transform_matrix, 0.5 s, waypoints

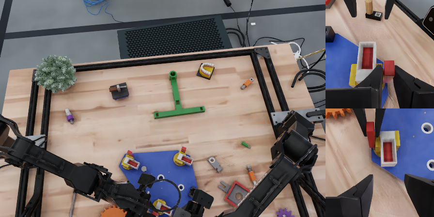R -243 -29 87, 30 42 -86, 84 -54 3, 35. L -221 48 67, -39 -65 -65, -86 51 1, 10. Camera -247 8 884, 41 -3 -91, -10 -99 -2
right matrix: 0.449 0.843 0.297 -0.243 0.732 -0.537 0.418 -0.029 0.512 0.030 -0.858 0.087; gripper: 0.035
left matrix: -0.326 -0.861 -0.390 -0.221 -0.563 0.508 -0.652 0.048 0.759 0.007 -0.651 0.067; gripper: 0.010

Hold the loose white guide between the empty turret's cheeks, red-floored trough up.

right matrix: 0.450 0.843 0.297 -0.243 0.731 -0.538 0.419 -0.030 0.513 0.029 -0.858 0.090; gripper: 0.036
left matrix: -0.242 -0.861 -0.448 -0.217 -0.425 0.509 -0.748 0.054 0.872 0.009 -0.489 0.065; gripper: 0.000
